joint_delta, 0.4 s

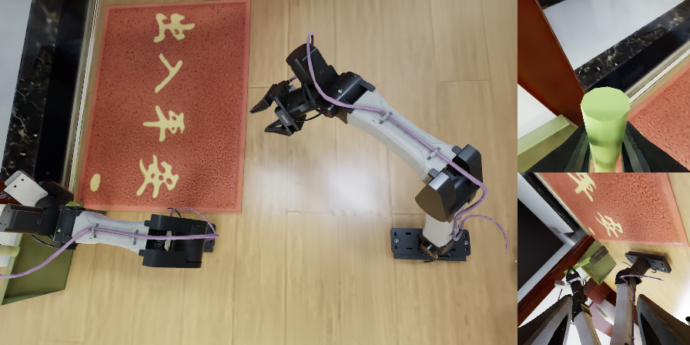R joints 45 113 105 -40 -43 94, 277 90 263, -14 82 -55, -59 -52 -62, 53. L joints 84 55 42 -17 25 23, 102 657 256, 50 74 -44, 78 -61 -15, 22. Camera 1 -5 1001, 19 13 -97, 3 -99 -13

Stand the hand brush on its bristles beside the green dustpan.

R500500500500500500501 L577498513490472465478
